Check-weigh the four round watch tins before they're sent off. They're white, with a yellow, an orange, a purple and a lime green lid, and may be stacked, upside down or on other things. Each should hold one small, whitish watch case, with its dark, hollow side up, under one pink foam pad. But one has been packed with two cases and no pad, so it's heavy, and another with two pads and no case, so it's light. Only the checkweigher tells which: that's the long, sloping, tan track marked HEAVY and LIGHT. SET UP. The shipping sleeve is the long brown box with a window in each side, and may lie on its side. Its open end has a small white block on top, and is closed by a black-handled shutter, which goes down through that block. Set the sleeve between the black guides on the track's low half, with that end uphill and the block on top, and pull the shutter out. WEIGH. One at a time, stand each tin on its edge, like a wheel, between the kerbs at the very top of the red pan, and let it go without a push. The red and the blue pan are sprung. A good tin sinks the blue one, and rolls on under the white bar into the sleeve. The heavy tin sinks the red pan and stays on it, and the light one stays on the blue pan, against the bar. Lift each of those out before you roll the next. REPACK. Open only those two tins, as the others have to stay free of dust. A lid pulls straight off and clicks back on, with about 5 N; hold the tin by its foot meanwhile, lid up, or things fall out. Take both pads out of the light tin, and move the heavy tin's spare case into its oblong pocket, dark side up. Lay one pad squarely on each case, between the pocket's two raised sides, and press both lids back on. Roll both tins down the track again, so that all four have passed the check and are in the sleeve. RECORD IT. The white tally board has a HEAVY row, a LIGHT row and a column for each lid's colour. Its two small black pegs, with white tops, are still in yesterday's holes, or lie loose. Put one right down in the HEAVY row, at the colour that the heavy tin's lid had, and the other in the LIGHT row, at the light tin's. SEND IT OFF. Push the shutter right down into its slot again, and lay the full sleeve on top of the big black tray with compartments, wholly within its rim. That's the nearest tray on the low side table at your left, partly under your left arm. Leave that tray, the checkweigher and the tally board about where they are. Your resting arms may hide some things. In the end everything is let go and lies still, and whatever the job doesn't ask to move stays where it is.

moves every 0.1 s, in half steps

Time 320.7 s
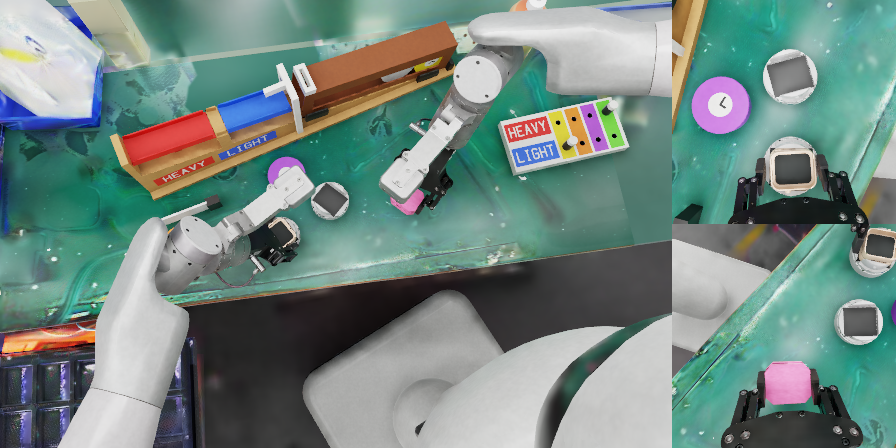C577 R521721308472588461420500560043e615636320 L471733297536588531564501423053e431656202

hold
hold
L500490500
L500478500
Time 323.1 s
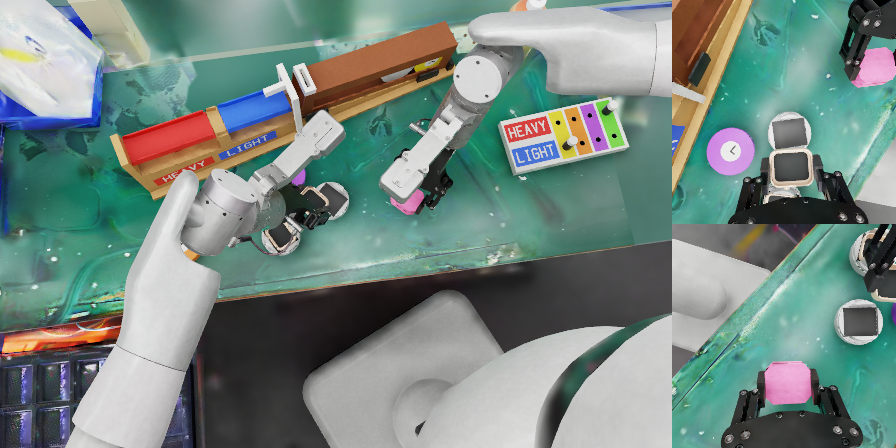C577 R521721308472588461420500560043e615636320 L485721307537588531574492433044e434658213

L522506517498494496490
L517512511
L511520509498496499490
L514520507497496498490
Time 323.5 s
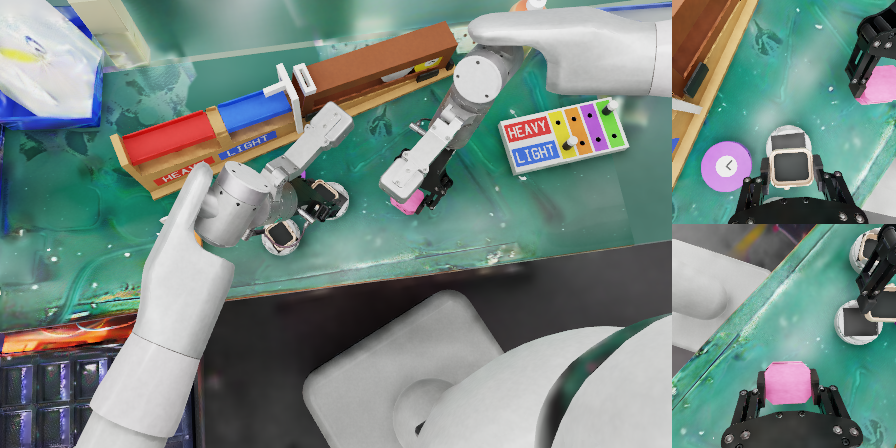C577 R521721308472588461420500560043e615636320 L488723310537588531576491436044e437661216

L511516505497496498490e503498509
L507514504498496499490e500494507
L504514505
L507514504498496499490
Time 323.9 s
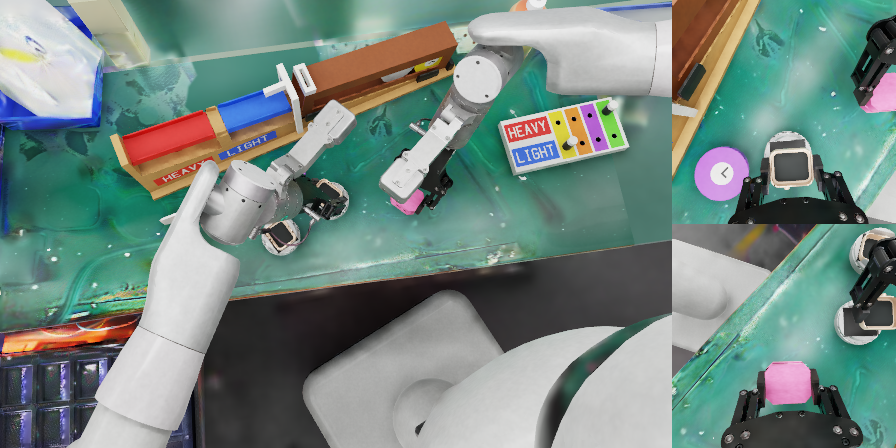C577 R521721308472588461420500560043e615636320 L490725311537587531577489438044e437661218

L508514505
L505510503
L502504501e498492503
Le494490501
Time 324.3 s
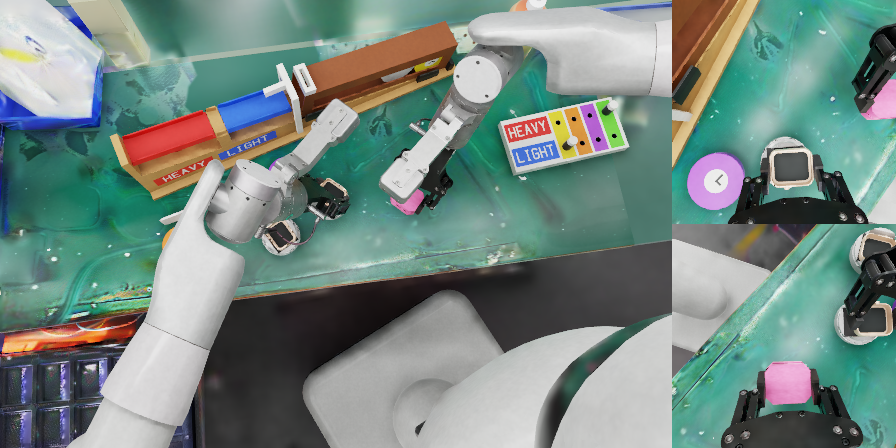C577 R521721308472588461420500560043e615636320 L491726312538587531578488438044e438662219

L496504499
L496502499
L497502498
L498502499
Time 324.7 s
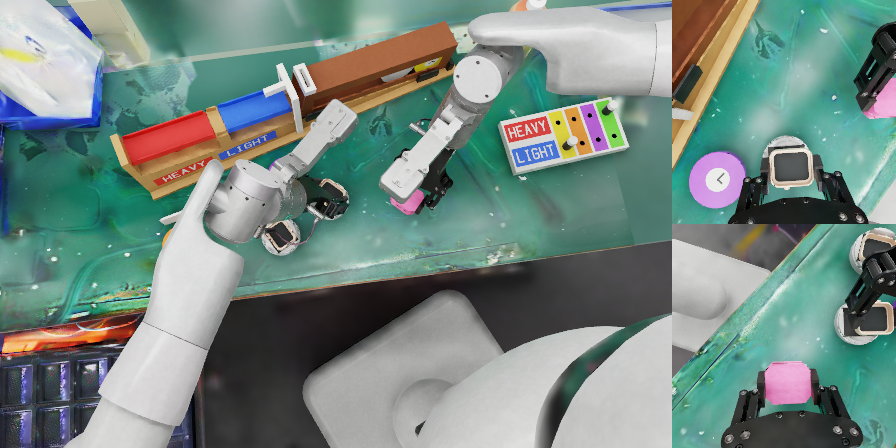C577 R521721308472588461420500560043e615636320 L491727312537587531578488438044e438661219

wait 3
L501506498
L503512499
L503514499
L503516499
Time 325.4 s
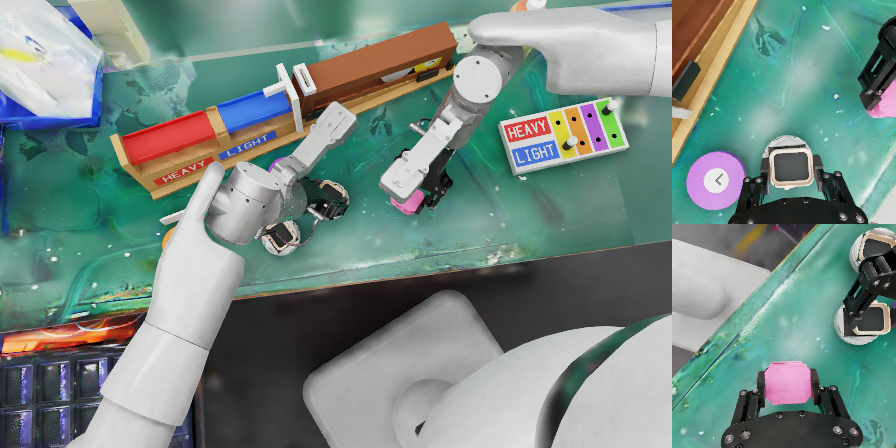C577 R521721308472588461420500560043e615636320 L491728311537587531578488439044e438662219

L501516498
L501514498e498490503
L500514500e497488505
L496512502
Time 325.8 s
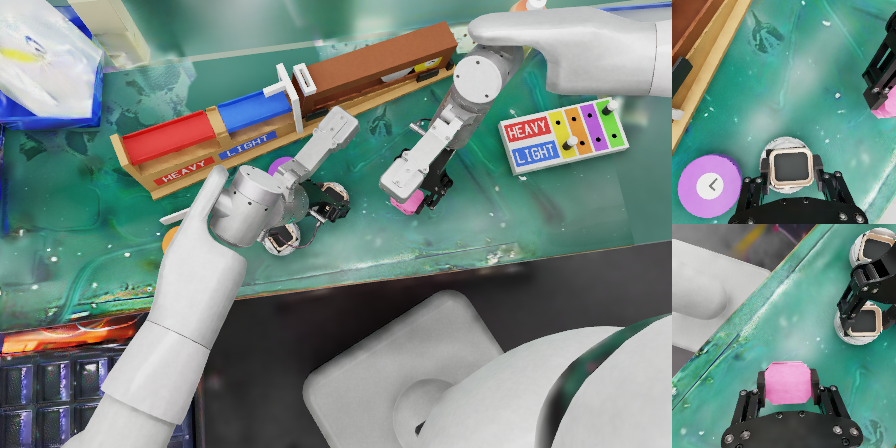C577 R521721308472588461420500560043e615636320 L491731311537587531578488438044e438661219

L497512501
L499506502
L498504503502500504490
L499504502510500511490
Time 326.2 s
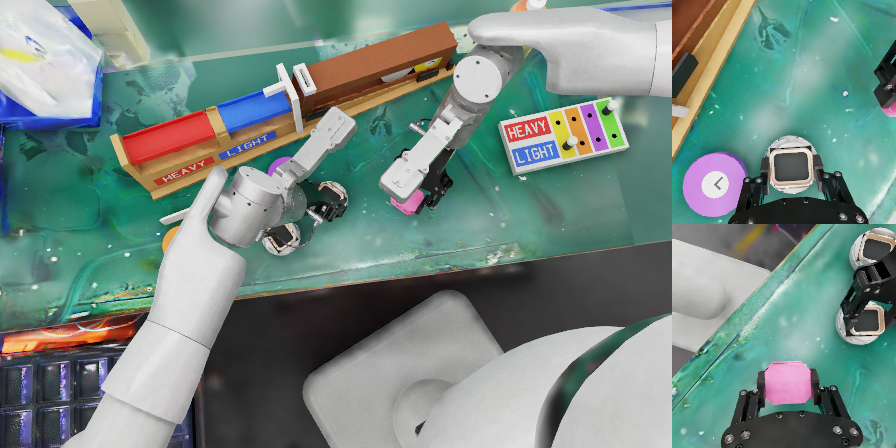C577 R521721308472588461420500560043e615636320 L490733312535588533579492439044e438661219

L504506498516500520490
L506506494510500511490e497500491
L508502495e496492499
L497500498
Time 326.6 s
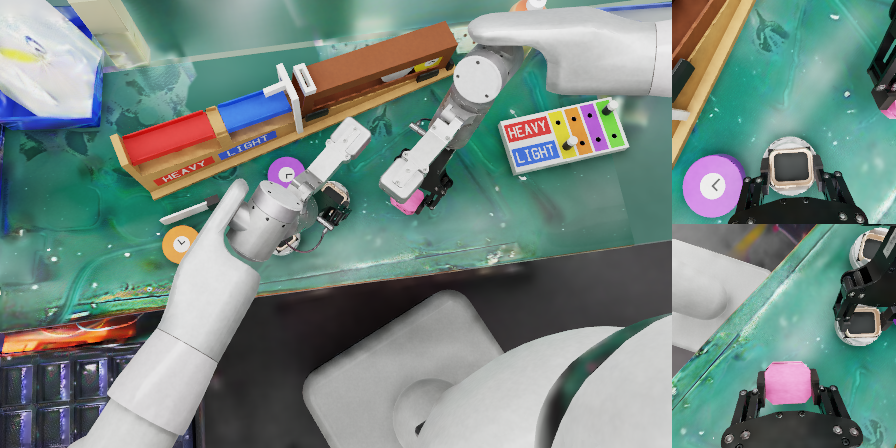C577 R521721308472588461420500560043e615636320 L491733312530588538579500438044e437662218

hold
hold
hold
hold
L498500499500500500514
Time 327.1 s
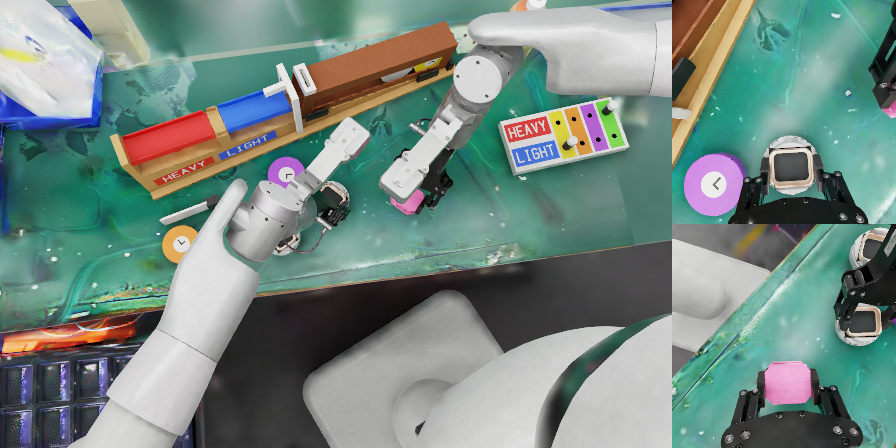C577 R521721308472588461420500560043e615636320 L491733312529588538579500439045e437662218

L500500500500500500512
L500502500500500500509
hold
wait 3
L500492500
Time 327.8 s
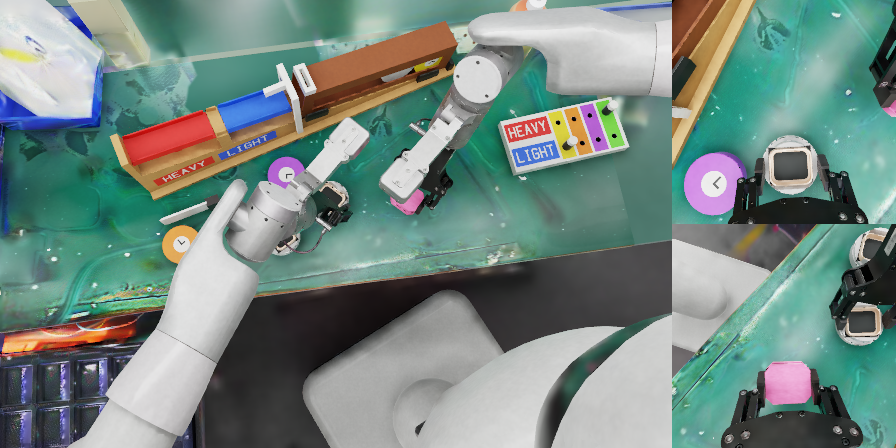C577 R521721308472588461420500560043e615636320 L491733311529588538579500439055e437661218

L500484500
L500468500
L499456504
R477498502 L476454494498492503500
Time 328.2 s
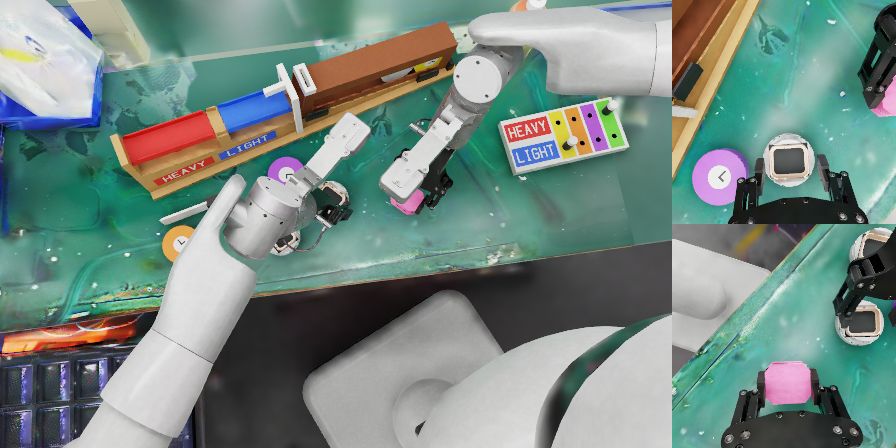C577 R520721308472588462420500560043e614636320 L490728311528589537580500439055e436659217

R455494504 L453456481493484503500e480472480
R460494503 L459470485496486502500e482472484
R456496502 L453482484497488505516
R442496505 L447490472493486503516
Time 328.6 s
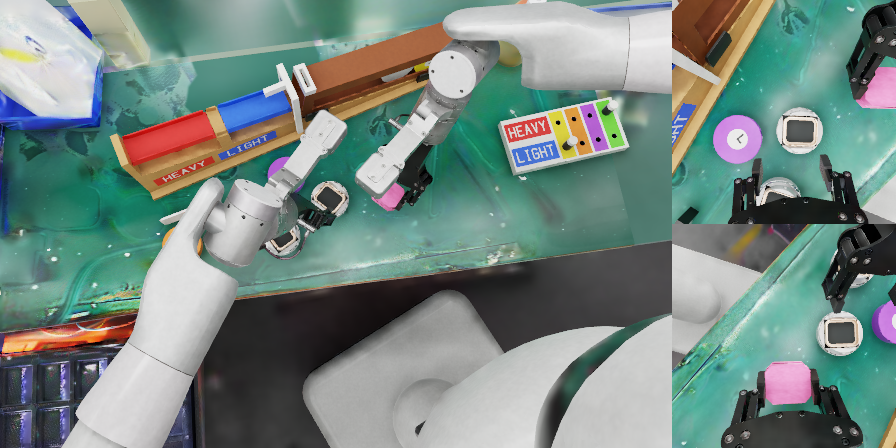C577 R512720309471588462420500560043e607637322 L481723306523591535585499448064e433655213

R442496500 L445490478495486504510
R444498502499500502490 L446492477495486504500
R437502504 L443494470493484503500e482468469
R444504502 L445496474494486501500e481462474
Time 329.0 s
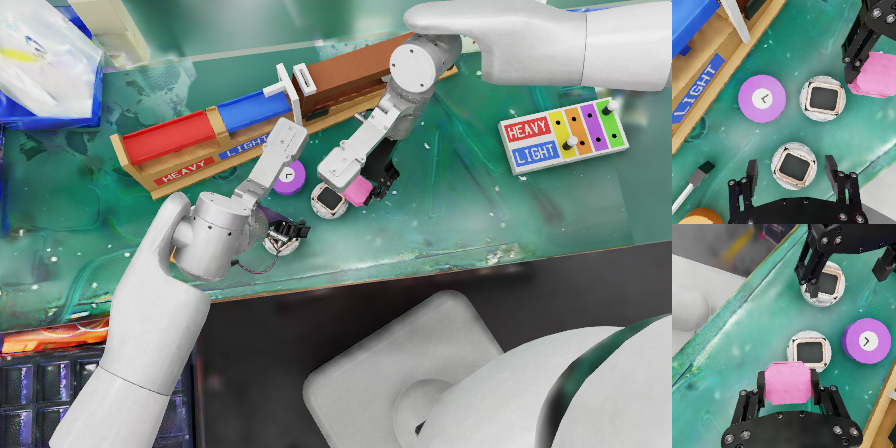C577 R500720311470588462420499560043e596639323 L470722301517593533590498457070e430652207

R452518497500500500490 L442494476495486504500
R452530500 L438496471493484503500
R459532497 L444496476495486504500
R479518496 L447498475495486504500e491470477
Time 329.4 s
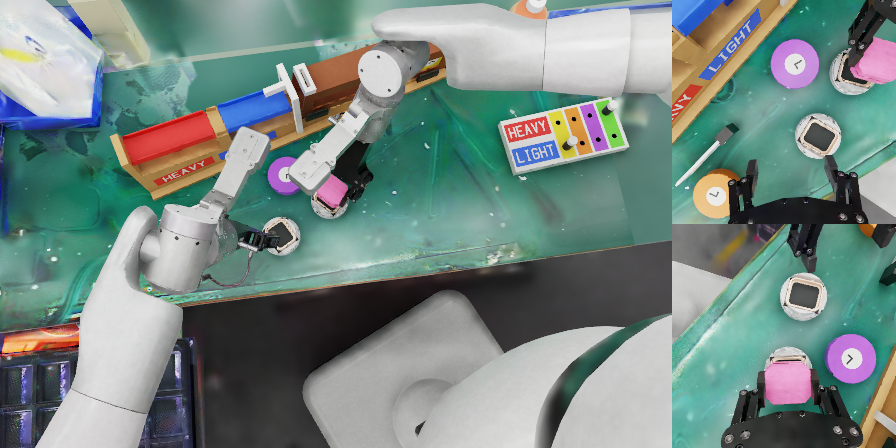C577 R492724311470588462421499561043e588641323 L459722295512594531594499467070e428648202

R493508496 L445498474495484504500e490466479
L442496476495486504500
L467498488496492502500
L474500488497494501500
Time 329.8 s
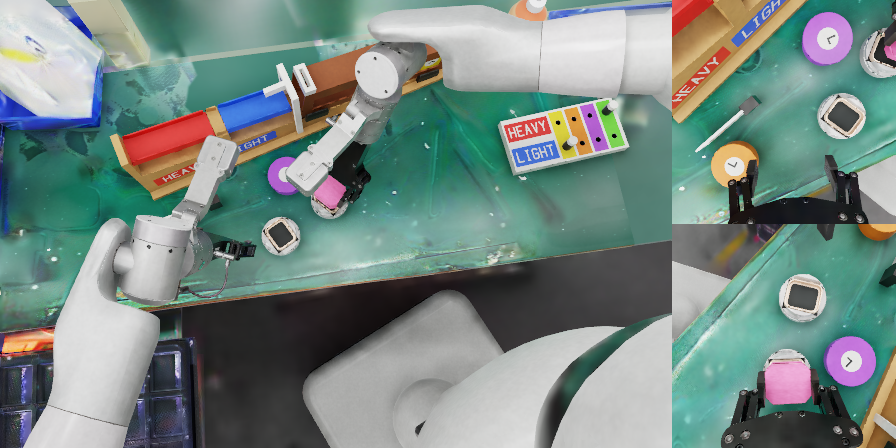C577 R491724311470588462421499561043e587641323 L450722291508596528597500474070e427644198

L476498489497494501500e494474494
L472498489498492503500e494468494
L474496492498494503500
L481498492
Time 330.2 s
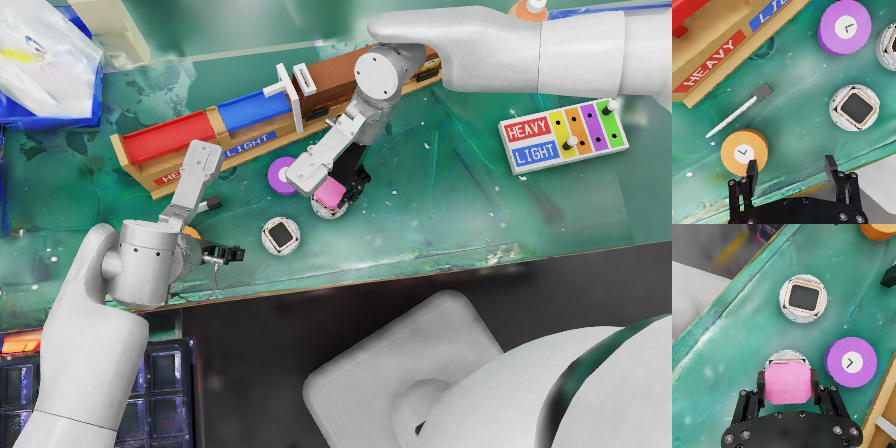C577 R491724311470588462420499561043e587642323 L446722289506596527598500478070e426640198

L484498495500496500500
L484500495499494502500
L487500494e497474501
Re497490501 L487500494e496468502
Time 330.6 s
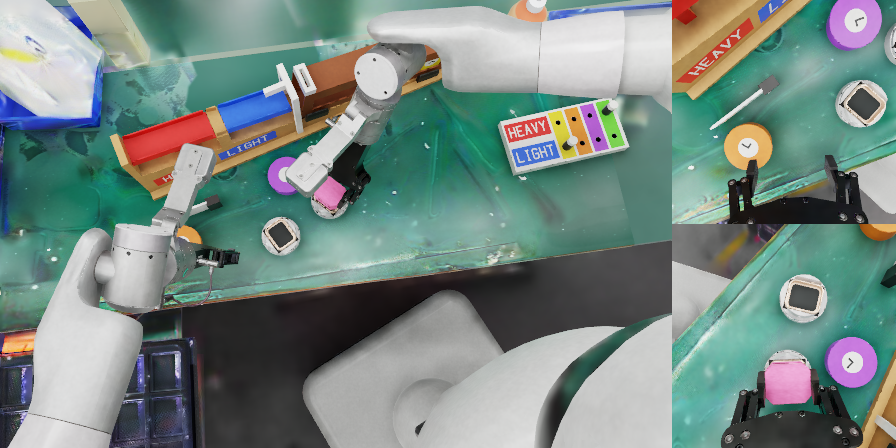C577 R491725310470587462420500561043e586642323 L444722288505596526598500481070e426638197

Re497488501 L483494496499498502500
R499496504 L491496499
R499496502
hold
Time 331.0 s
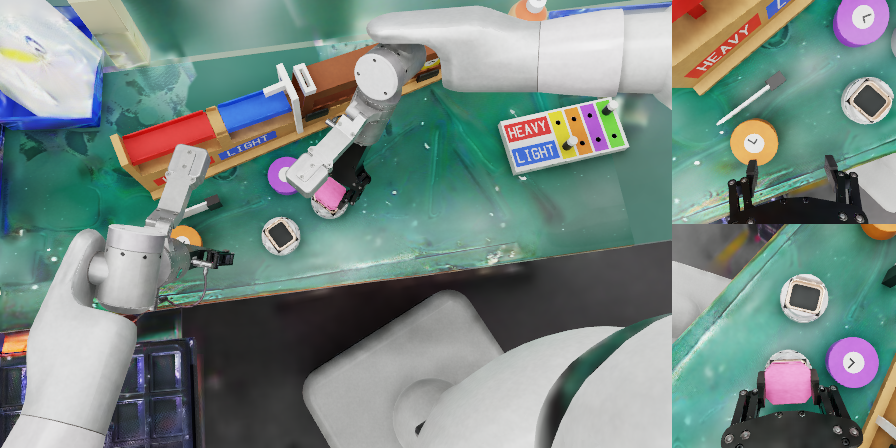C577 R491725311470588462420499561043e586641323 L442722287504597526598500481070e426636197

hold
hold
hold
hold
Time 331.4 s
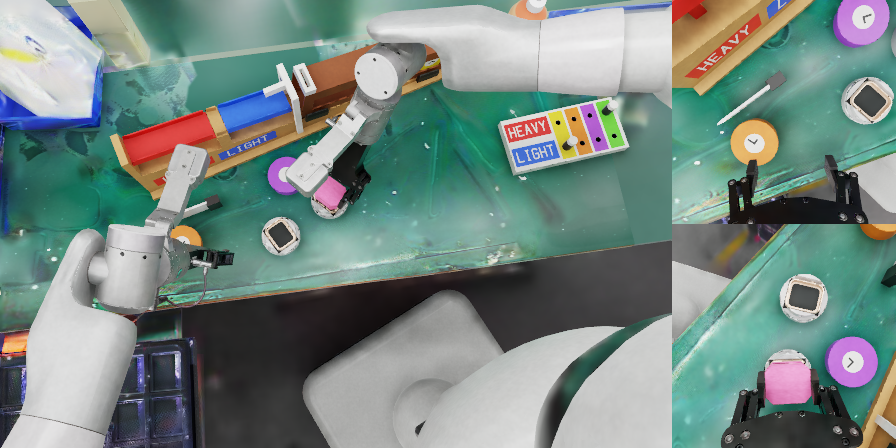C577 R491725311470588462420499561043e586640323 L442722287504597526598500481070e426636197

R499506502
R498512503
R499518502
R501522498
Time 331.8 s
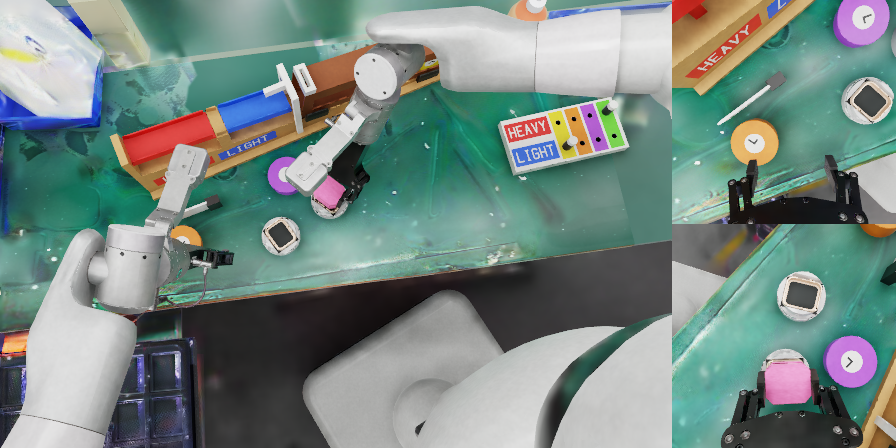C577 R491726311470588462420499561043e585641323 L442722287504597526598500481070e426636197

R501518498
R501514498
R501514498
R501510498499498497514
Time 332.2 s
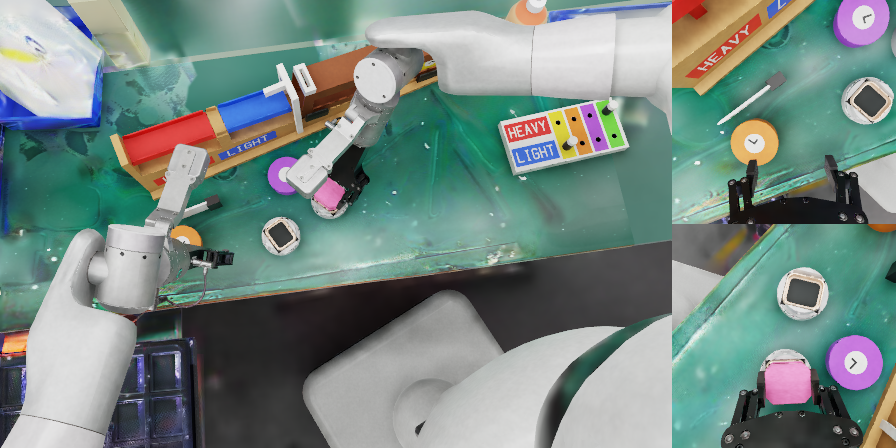C577 R491729311470588462420499561044e585642323 L442722287504597526598500481070e426636197

R501506498499498497509
R499502497500500500506
R501502498
hold
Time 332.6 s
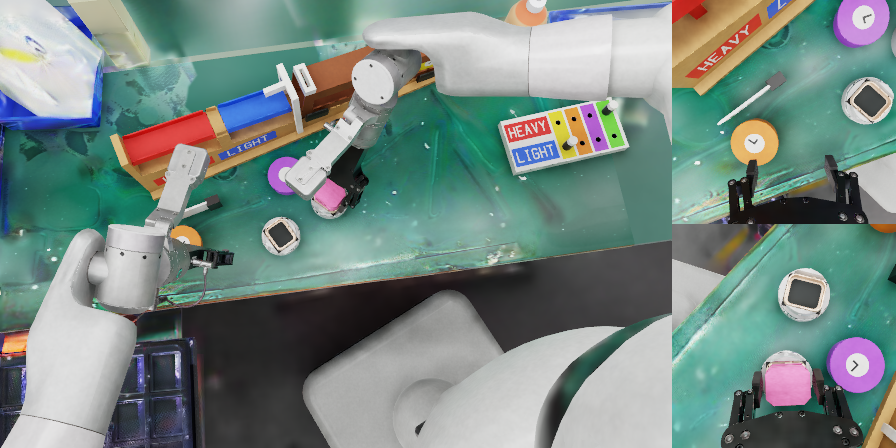C577 R491729311471588462420500560052e584642323 L442722287504597526598500481070e426636197

hold
R502494501
R502486501
R500488500500500500483
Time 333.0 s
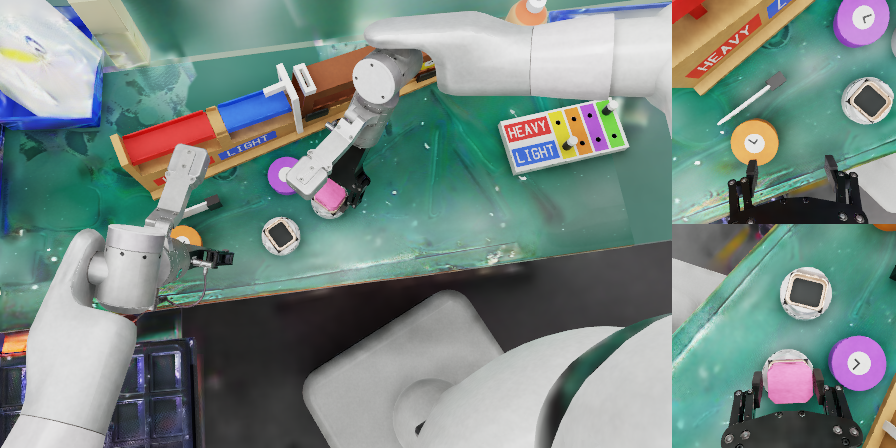C577 R491728311471588462420500560049e585642323 L442722287504597526598500481070e426636197

R497492501500500500483
R497496501500500500489
R497496501500500500492
R497496501500500500492
R497496501500500500492
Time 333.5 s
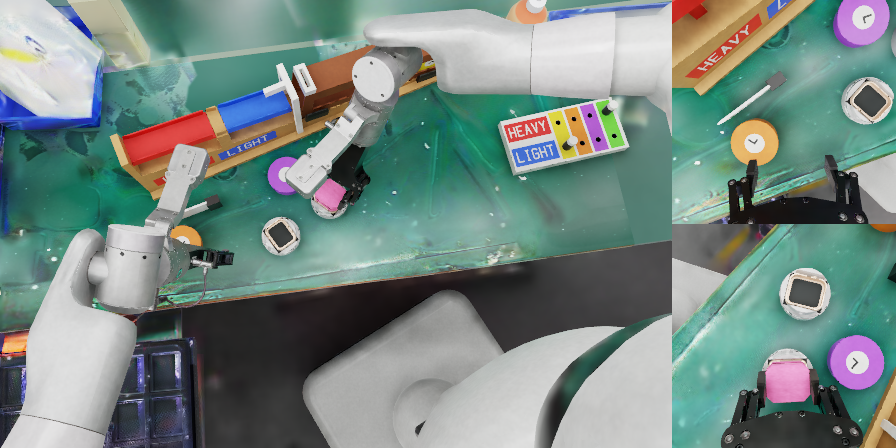C577 R491728311471588462420500560043e585642323 L442722287504597526598500481070e426636197

hold
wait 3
R500490500
R500480500
R493464493501506503490
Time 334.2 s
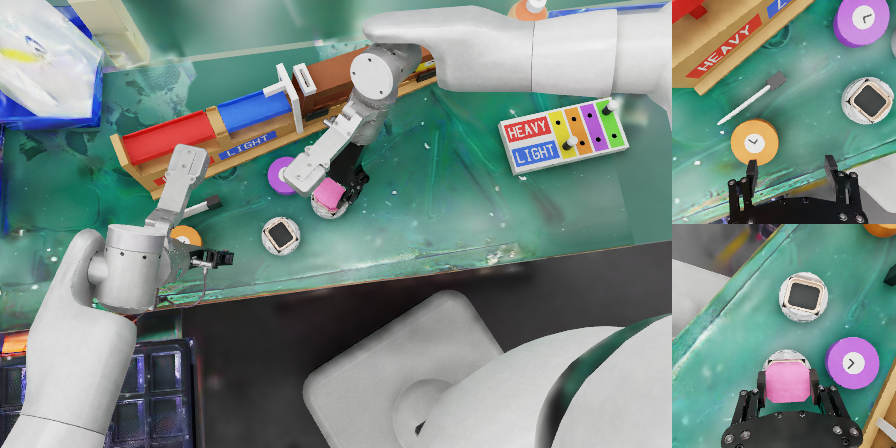C577 R491725311471588462421500561043e584641323 L442722287504597526598500481070e426636197

R488454490502512501490
R469478475500512500490
R450504463500512500490
R460516459500506500490
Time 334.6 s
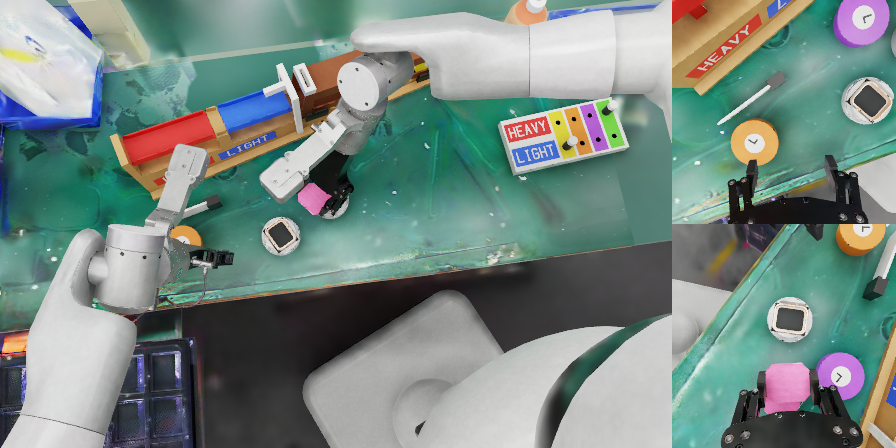C577 R484721306468588465427500568043e582640323 L442722287504597526598500481070e426636197

R463508461499506502490
R464498464497508501490
R465496463498506499490
R472496470
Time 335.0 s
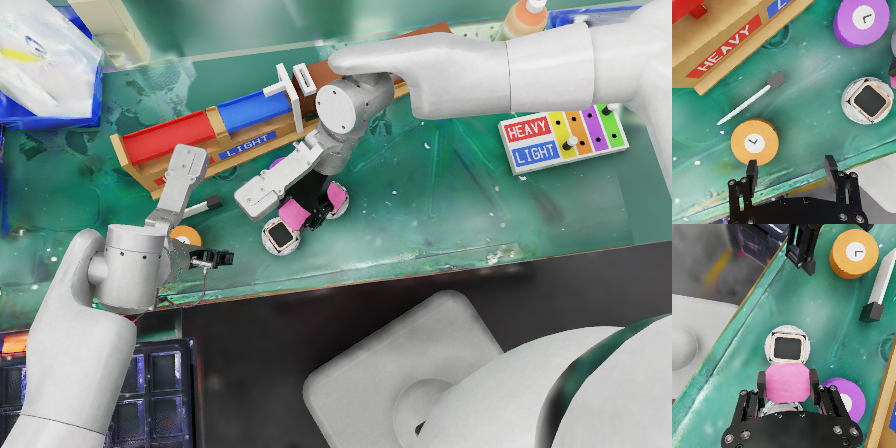C577 R477721300466588467430500572043e577642322 L442722287504597526598500481070e426636197

R479506477500504500490
R485514486
R492516487500504500490
R492514490500504500490
